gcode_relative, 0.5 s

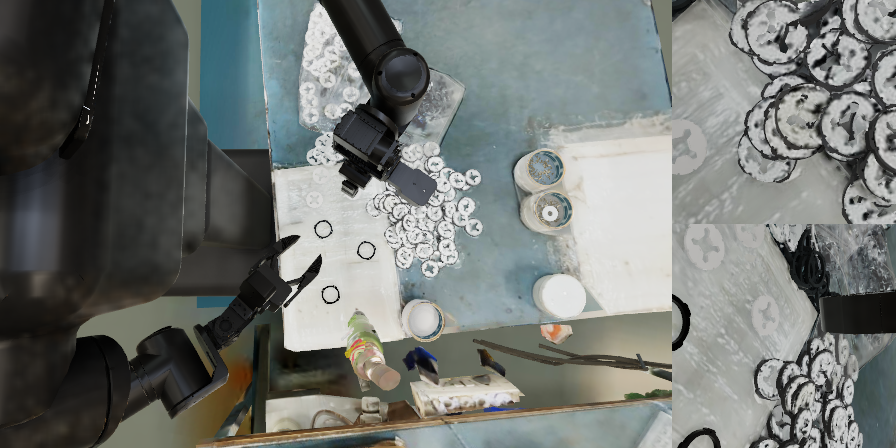R 182 -103 56, 58 64 -51, 74 -67 0, 53. L 293 44 76, 1 -1 -100, -57 -82 0, 48. Camera 245 -121 837, 0 9 -100, 100 0 0

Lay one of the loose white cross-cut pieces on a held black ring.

T1 G91 G1 X-2.9 Y4.0 Z-3.9 A0.1 B-0.4 C1.5 S52.2
T2 G91 G1 X-12.1 Y-11.3 Z-7.9 A-0.2 B0.2 C0.2 S48.0
